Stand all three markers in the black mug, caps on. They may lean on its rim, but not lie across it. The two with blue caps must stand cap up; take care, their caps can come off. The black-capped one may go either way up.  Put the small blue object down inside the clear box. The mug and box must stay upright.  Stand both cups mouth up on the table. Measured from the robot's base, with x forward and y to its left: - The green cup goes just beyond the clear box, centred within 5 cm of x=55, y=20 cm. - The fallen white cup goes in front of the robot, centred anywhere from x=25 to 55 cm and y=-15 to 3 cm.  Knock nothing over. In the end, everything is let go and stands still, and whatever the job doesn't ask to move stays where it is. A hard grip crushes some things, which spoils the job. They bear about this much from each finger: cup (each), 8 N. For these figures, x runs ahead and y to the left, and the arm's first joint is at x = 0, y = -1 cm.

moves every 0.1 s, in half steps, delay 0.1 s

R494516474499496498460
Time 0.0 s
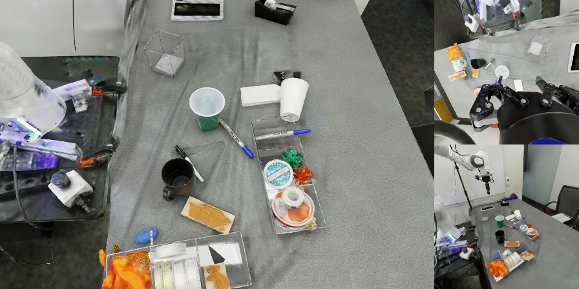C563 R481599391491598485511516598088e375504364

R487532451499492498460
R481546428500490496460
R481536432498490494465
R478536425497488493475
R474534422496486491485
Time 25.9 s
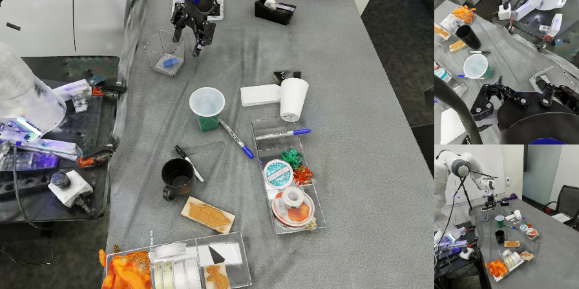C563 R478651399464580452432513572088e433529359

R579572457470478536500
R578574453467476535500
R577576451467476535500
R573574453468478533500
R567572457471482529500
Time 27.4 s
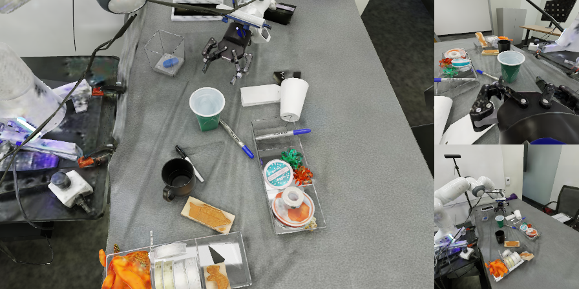C563 R500662383457539419412499547088e451571382

R515546479488494503500
R511542480490494502500
R510540483491496499500
R508538482493496499500
R508538482493496499500
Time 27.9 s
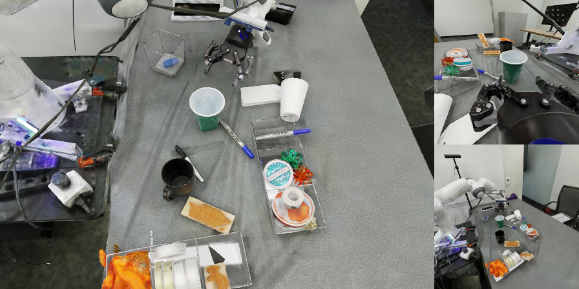C563 R501663383457536417411498545088e451575384

R508538482493496499500
R505536485494496500500
R503530490
R503518497
R503506501
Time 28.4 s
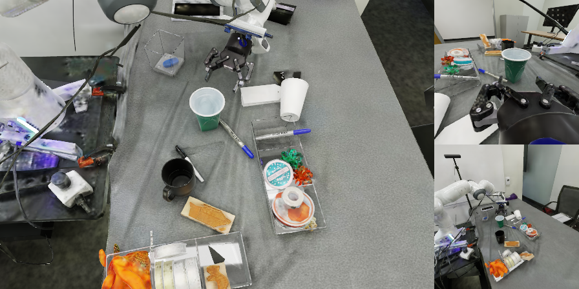C563 R502668380458533415410499544088e451579385

R503496503
R503494503
R503494501
R500496500
hold
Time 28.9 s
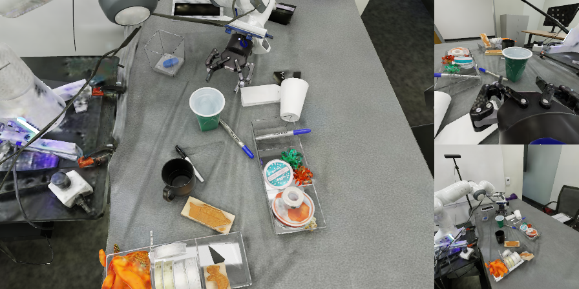C563 R503669381459533415410500544088e451580385

R497498499
R497498499
R497498499
R497498499
R496498500
R496498500
R496500500
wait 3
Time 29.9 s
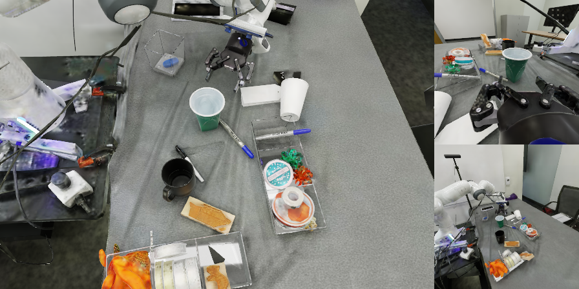C563 R502668381459533415410499543088e451579385

hold
hold
hold
hold
hold
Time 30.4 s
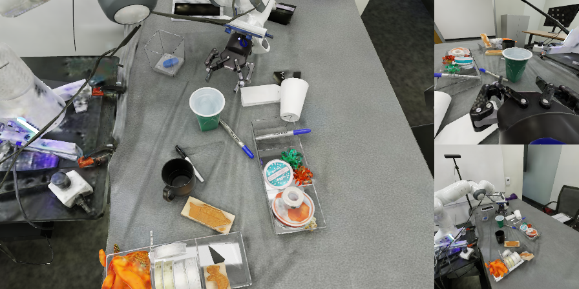C563 R502668380459533415410499543088e451579384

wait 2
R489508479
R480514456
R472522438
R466524428
R463522425
R461520427
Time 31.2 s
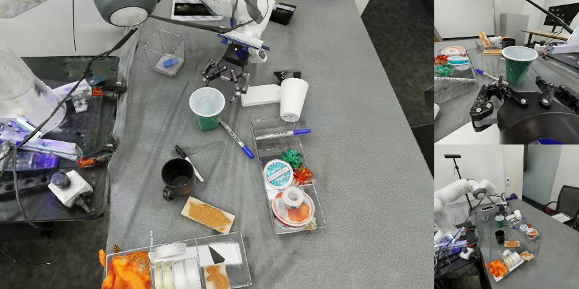C563 R499672372458533416410498544088e453575379

R468516438
R474512448
R483506459498496496500
R492502469496496495500
R499498481496494495495
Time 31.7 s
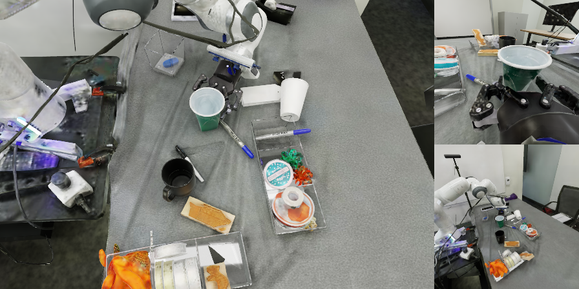C563 R492676361456534417411497546088e454570370

R505498491498494494495
R510498498498494496500
R513496499498494496500
R514496498498496496500
R514498498498496496500
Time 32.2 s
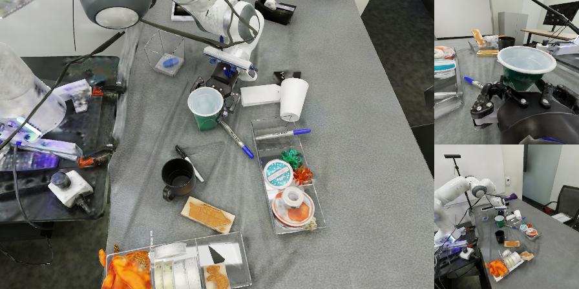C563 R491676360456533416411498546083e454568369

R514498498497496497500
R512500497
R508500499
R505500502
R503488503
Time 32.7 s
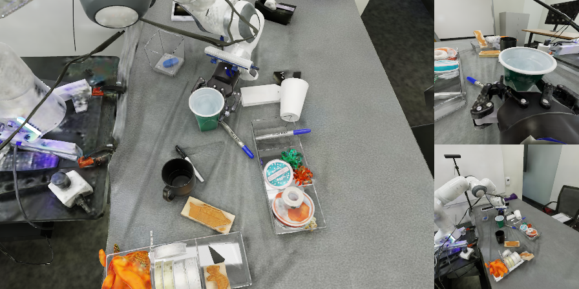C563 R492676359458533416410500544083e453568369

R503476503
R503464501
R500454500
R495440498
R488428498
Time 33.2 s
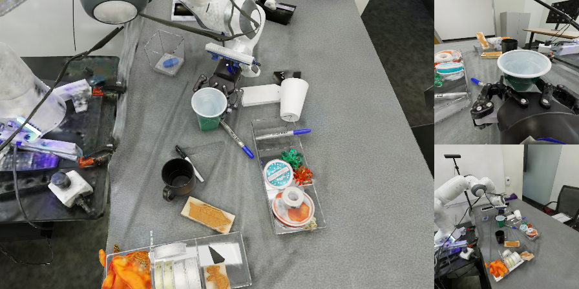C563 R494673360460534415410502543083e453566370

R485406500
R483390501501502508500
R479412502503504507500
R477440501504504509500
R474468500504504509500
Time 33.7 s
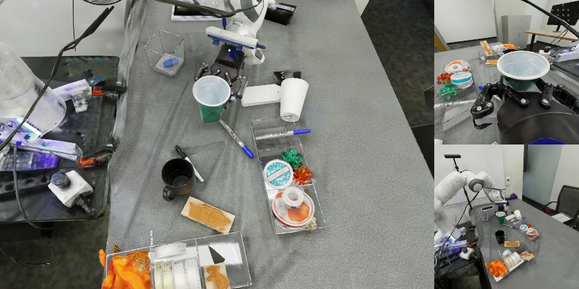C563 R496659360462534414409504542083e450557369

R474486500504504509500
R475492502504506509500
R477492503504506509500
R484490502503506507500
R492492501502504506500
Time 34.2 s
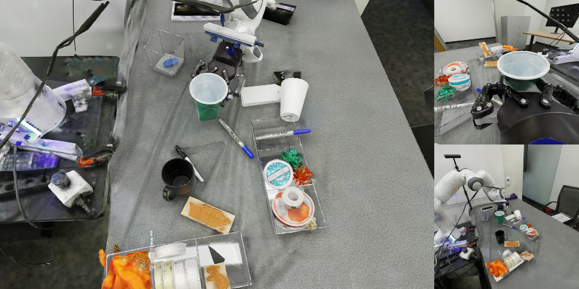C563 R493657359460533415410502543083e449554368

R496494502
R501496502
hold
hold
hold
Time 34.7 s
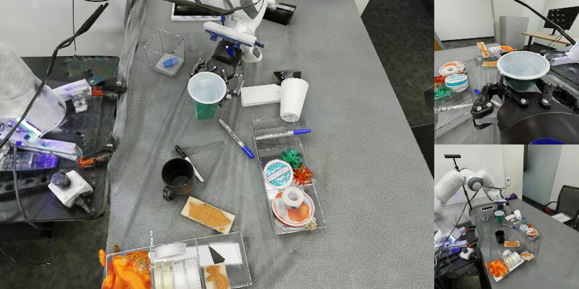C563 R492656359458533415410500544083e449554368

hold
R510490529500488500500
R518478555500476500500
R523470571499466498500
R530466583497458497500
R532466582495454498500
R531472571495456498500
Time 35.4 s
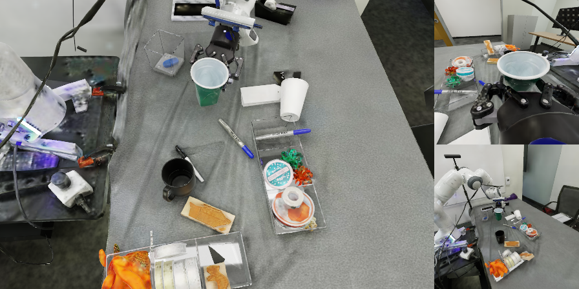C563 R494653371470535411405498532083e448552373

R531478571495458498500
R534482572495456498500
R534484568497458497500
R535488574497458497500
R536492578497456497500
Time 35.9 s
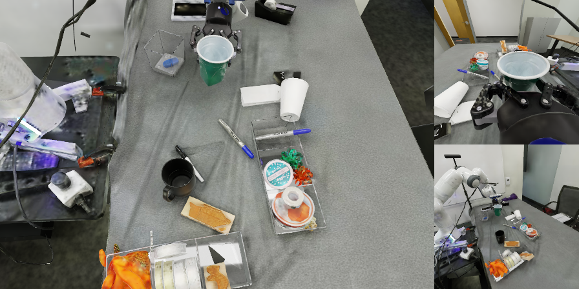C563 R499649387492534406400499508083e444551382

R536496578499458498500
R539502584499456498500
R540508587501454497500
R539512585501456497500
R538532582501458497500
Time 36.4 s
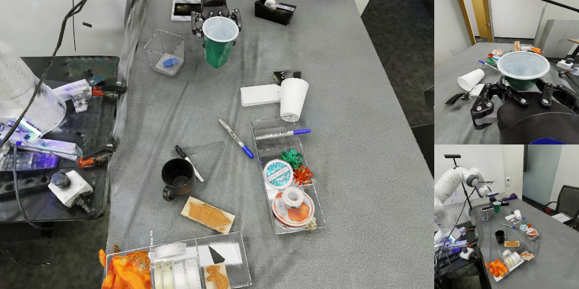C563 R503646403514533407401499484083e442551389

R537552580502460499500
R536564572502464499500
R528586547502474499500
R524602527501484497500
R522598512501490497500
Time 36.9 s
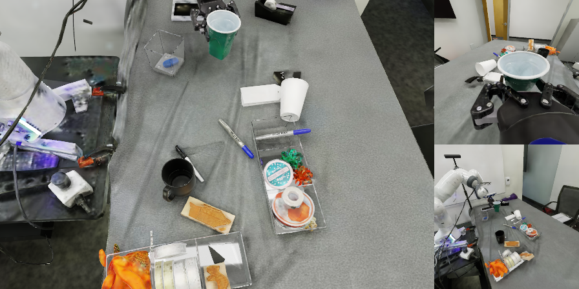C563 R505653415532533411406498466083e440554395

R525590509502494495500
R523580510502496495500
R522574512504496494500
R521570515504496494500
R519566516503496492500e499546529
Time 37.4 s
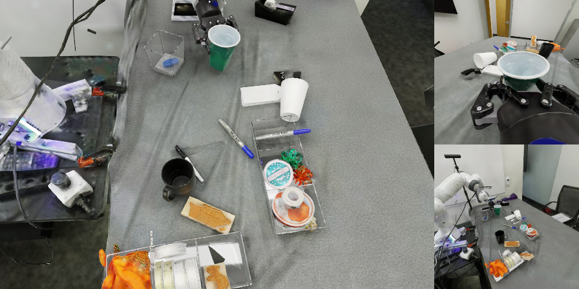C563 R506665414533533412407496464083e442561397

R519562514503496492500e496544528
R516560513503496492500
R513558512503498492500
R513548512504498494505
R515538511504498494505
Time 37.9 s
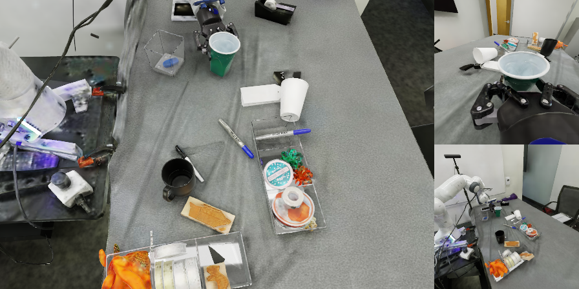C563 R507671415533533412407497464083e442566399

R515530509504498494500
R515526509504498494500
R513526510504496494500
R512526508504496494500
R509524507502496495500
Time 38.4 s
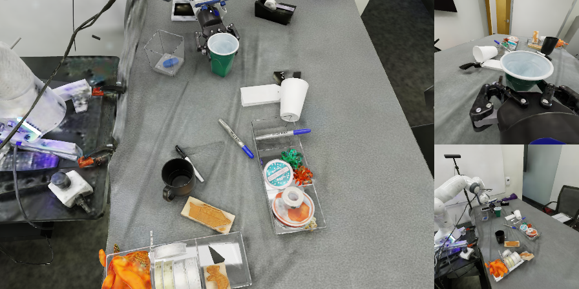C563 R507673415533534412407497464088e442568400

R509516505
R506508504
R505502502
R496492517
R489484531
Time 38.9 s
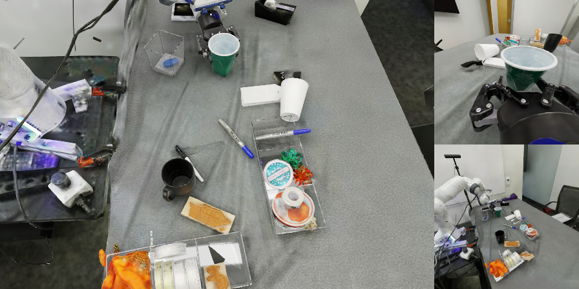C563 R508676416535533413407500462088e442570401

R479478550
R469472560
R460458566
R454446567498506505500
R454412558496508506460
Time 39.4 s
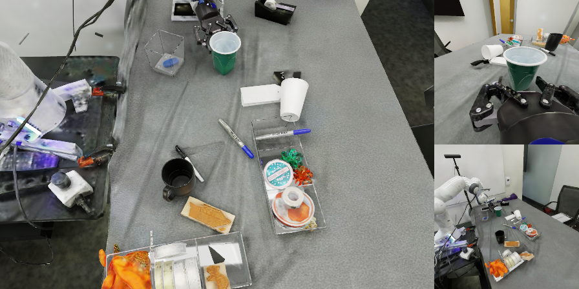C563 R507672427539534414409503459088e439569405

R460380549497508508460
R465350532495508509460
R473332518497506510460
R477370501497506510464
R477418490497504510474e484440487
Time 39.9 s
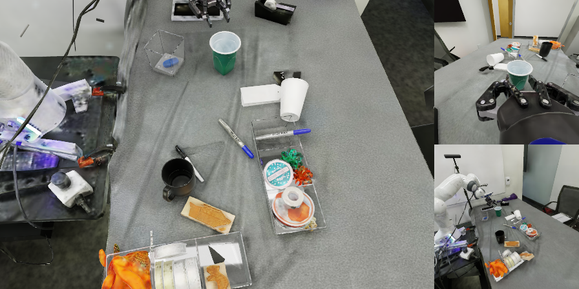C563 R503652438538533414408504461051e435563409

R476460479495504509483e492462490
R477484475493502509493
R479490474492502507500
R480488478492502507500
R484484483494502507500
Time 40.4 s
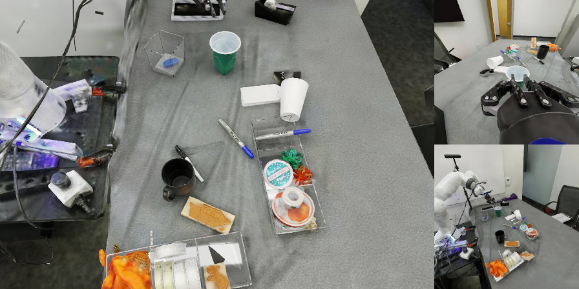C563 R502647438536534413407503462029e433558408

R489482489
R495486493
R498492496
hold
hold
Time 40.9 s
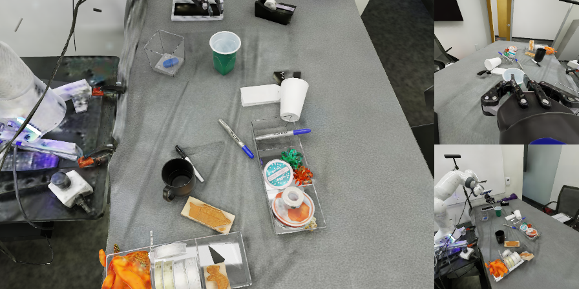C563 R500644436535533412407500463029e433556407

R500506500
R501504502
R502504504
R502504504
R502504504
R502504504
R502504504
R502504504
R502504504
R502504504
R502504504
R502504504
R502504504
R514492481508514494500
R526478457517526489500
R536474435524540484500
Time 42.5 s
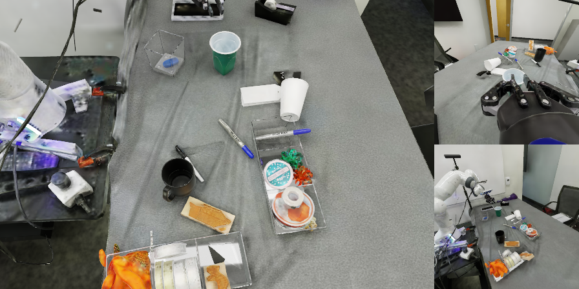C563 R501644435533534412406501465029e434556406

R540470423527546482500
R541476421528548480500
R538482424528546480500
R535492427528546480500
R534498430528544480500
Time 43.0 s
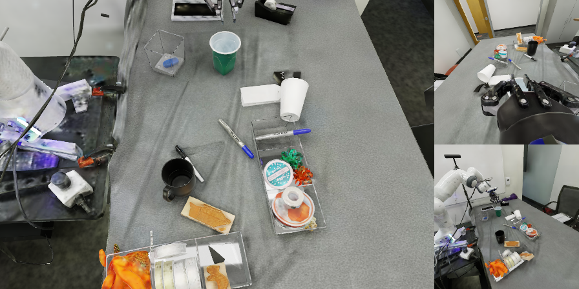C563 R510640420512544411401515494029e439554397

R534506430528546480500
R536510429528546478500
R538516428528546478500
R538520428528546478500
R538522428526546479500
